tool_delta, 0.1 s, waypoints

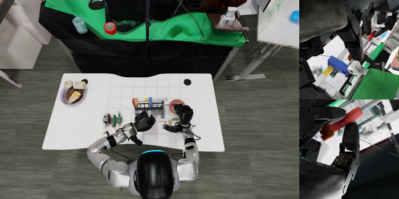R 142 897 377, -48 19 86, 6 -97 25, 12, tips -8 78 125, 2 99 123, -44 50 62. L -41 909 305, 1 64 77, -100 1 1, 64, tips -18 -49 127, -20 -125 126, -52 -47 58. Camera 1077, -2 91 42, 100 2 0

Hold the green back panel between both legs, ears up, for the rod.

R500500500500502499488t500500500i500501500 L489507502499496496485t500500500i500500500
